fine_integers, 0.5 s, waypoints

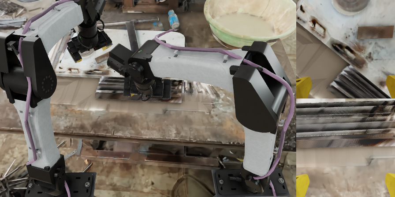R 272 9 118, 37 -3 -93, -10 -100 0, 94. L 444 221 142, 27 22 -94, 57 -82 -3, 93. Camera -139 -13 687, 56 3 -83, -1 -100 -5
27162,919,11790,30653,-1540,5958,9435,44447,22074,14218,-28379,-8836,-4937,9279

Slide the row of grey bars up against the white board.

27400,196,12664,30422,-1475,6253,9440,44857,21460,14825,-28404,-8662,-5474,9436
